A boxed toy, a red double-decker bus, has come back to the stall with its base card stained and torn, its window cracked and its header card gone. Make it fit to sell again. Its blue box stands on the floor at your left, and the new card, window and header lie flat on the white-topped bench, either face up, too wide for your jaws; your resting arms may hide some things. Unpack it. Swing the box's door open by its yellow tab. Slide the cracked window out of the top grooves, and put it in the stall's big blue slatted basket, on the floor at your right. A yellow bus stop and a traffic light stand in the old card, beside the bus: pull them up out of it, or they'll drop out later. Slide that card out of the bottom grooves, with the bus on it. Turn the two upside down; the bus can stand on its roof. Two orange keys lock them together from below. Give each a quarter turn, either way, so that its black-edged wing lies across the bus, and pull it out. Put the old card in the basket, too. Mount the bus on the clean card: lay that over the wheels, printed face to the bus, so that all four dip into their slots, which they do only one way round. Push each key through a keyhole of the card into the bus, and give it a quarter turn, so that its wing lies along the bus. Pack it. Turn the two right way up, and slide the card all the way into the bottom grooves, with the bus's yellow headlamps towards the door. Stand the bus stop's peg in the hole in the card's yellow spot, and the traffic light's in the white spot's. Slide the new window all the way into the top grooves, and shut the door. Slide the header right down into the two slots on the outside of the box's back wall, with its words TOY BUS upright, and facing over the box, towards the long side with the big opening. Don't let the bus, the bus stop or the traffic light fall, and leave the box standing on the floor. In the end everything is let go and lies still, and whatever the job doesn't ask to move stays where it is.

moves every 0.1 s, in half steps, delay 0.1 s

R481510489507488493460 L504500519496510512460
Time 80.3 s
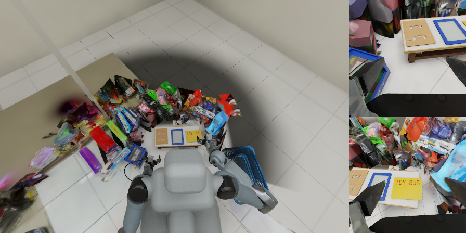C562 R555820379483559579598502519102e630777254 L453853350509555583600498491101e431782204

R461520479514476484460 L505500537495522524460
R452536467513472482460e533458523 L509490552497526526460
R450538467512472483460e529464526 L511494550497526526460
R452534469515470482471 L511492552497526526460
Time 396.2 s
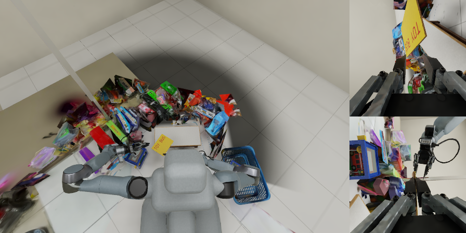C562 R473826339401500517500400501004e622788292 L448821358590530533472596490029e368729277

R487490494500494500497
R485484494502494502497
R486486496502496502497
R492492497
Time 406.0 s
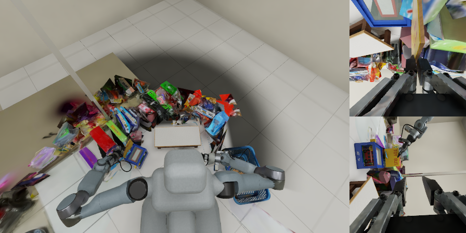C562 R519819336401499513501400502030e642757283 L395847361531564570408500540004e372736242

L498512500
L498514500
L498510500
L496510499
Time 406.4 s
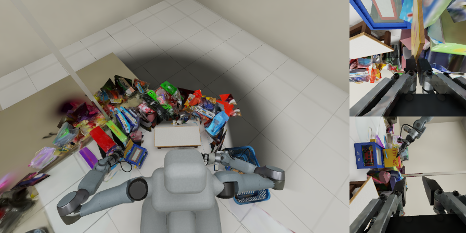C562 R519819336401499513501400502030e642757283 L395850361531565570408501540004e371736245

L498512502
L498516500
L498516500
L498514500
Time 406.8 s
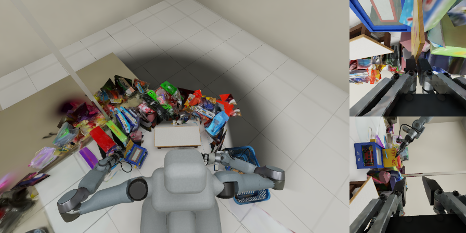C562 R519819336401499513501400502030e642757283 L395852361531564570408500540004e370735247

L498514500
L500500500
L500500500500500500497
L501496504
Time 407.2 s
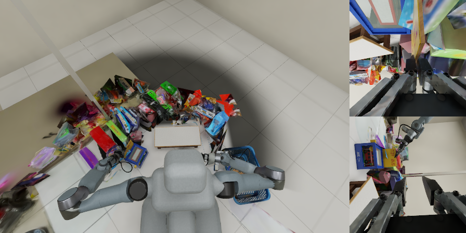C562 R519819336401499513501400502030e642757283 L395852361531564571408500540004e370735249

hold
hold
hold
L500490498
L500478498
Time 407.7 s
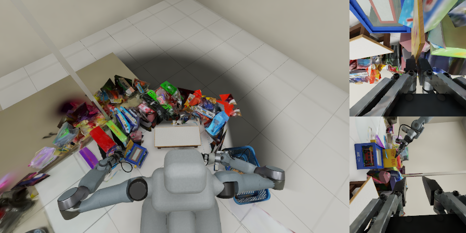C562 R519819336401499513501400502030e642757283 L395852361531564570408500540004e370735247

L498472498
L500470498500500502497
L500482500
L504490503
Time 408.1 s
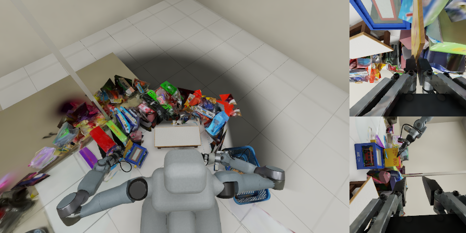C562 R519819336401499513501400502030e642757283 L395847361530564570408500539004e372736242

hold
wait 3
L500506500
L500512502498502500497
L500510502
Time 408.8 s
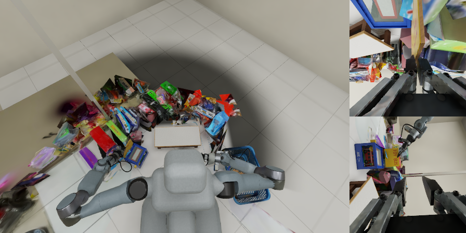C562 R519819336401499513501400502030e642757283 L395848361531565570408500540004e372736243

L497510504
L500514502500500502497
L498510502
L498510502
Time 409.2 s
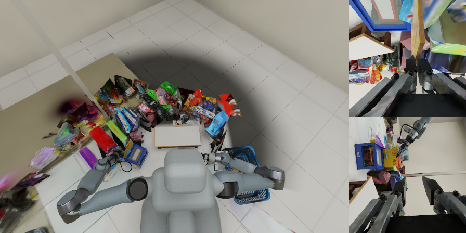C562 R519819336401499513501400502030e642757283 L395850361531565569409500541004e371735246

L498512502
L498514500
L498514500
L498514502
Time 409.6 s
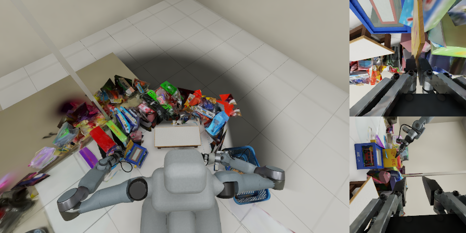C562 R519819336401499513501400502030e642757283 L395852361531565569409500541004e370735249

L496516499
L496516499
L496518499
L498514500
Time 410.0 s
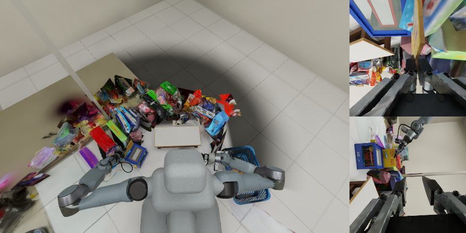C562 R519819336401499513501400502030e642757283 L395855361531565569409500541004e369734254

L498512500
L496514501
L496514501
L498514500
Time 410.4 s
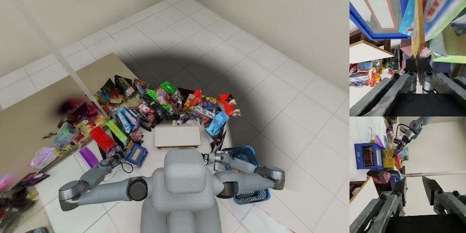C562 R519819336401499513501400502030e642757283 L395858361531565569409500541004e368732261

L498514500
L498512500
L498514500
L498516498
